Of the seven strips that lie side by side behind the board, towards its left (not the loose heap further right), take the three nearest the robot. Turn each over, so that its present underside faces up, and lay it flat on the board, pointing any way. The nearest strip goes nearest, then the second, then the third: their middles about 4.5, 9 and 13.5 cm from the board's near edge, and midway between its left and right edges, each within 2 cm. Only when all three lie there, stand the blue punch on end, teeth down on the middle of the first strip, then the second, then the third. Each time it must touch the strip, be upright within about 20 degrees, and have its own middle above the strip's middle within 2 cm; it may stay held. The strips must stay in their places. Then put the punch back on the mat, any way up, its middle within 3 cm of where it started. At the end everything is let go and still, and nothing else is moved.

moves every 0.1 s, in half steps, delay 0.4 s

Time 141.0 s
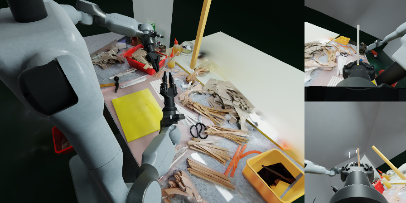C548 R518620412496446584582547533033e485624272 L509636430528537411418461458011e406579487

L515470465477494496490
L511482481489498496490
R500492512 L510482483489498496490
R500484525 L515474478482496495490
R500480525 L509486484486496497490
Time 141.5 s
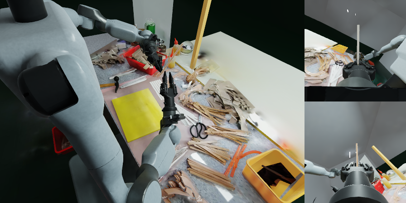C548 R518620412496446584582547533033e485624272 L513628419533516407419455463011e406584485

R499484518 L506494494
R499492513 L505492503
R500492512 L505492503
R500492512 L505494503
R500492512 L503494502
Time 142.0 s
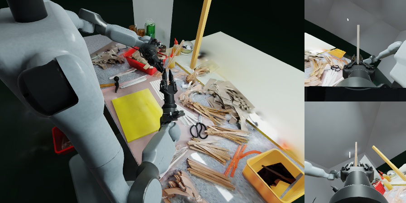C548 R518618415496446584582547533033e486624273 L515625414536504407419452467011e407588484

R500494509 L503496502
R499496506500500500474
R500498504500500500474
R501498503500500500482
hold
